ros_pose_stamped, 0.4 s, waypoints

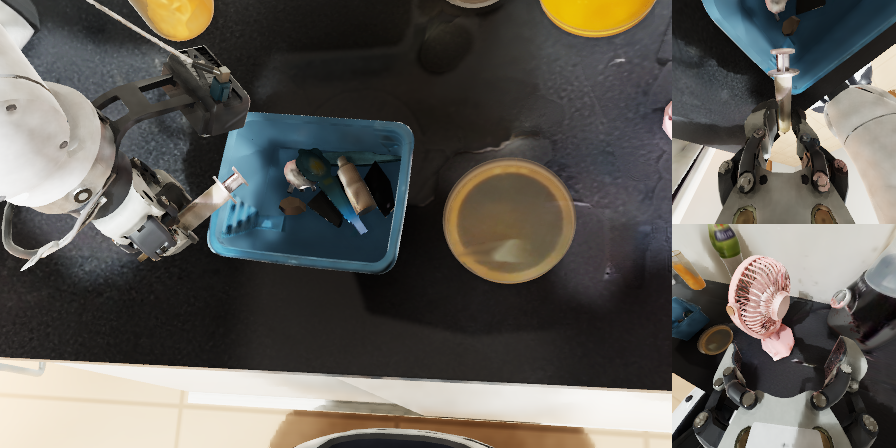R 349 -450 165, 89 36 -28, 37 -93 -4, 120. L 318 87 102, -3 -5 -100, -73 -68 6, 17. Camera 150 -209 699, 27 24 -93, 7 -97 -23
right_pose: {position: {x: 0.3493, y: -0.4498, z: 0.1649}, orientation: {x: -0.788, y: -0.136, z: -0.586, w: 0.128}}
right_gripper: {position: 0.1202}
left_pose: {position: {x: 0.3178, y: 0.0870, z: 0.1016}, orientation: {x: 0.917, y: -0.398, z: -0.002, w: 0.031}}
left_gripper: {position: 0.0168}

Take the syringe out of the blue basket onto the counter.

left_pose: {position: {x: 0.2977, y: 0.1359, z: 0.0804}, orientation: {x: 0.976, y: -0.219, z: 0.017, w: 0.002}}
left_gripper: {position: 0.0100}
